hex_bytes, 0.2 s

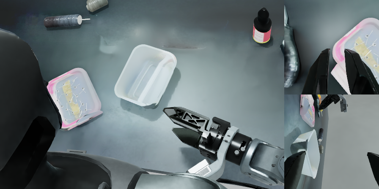R -86 598 190, -88 5 47, 0 -99 11, 81. L -396 672 326, 21 80 57, 94 -1 -33, 19. Camera 715, -22 90 37, 97 23 0

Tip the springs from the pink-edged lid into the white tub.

8008008008008008000007F87FF806800800800C24
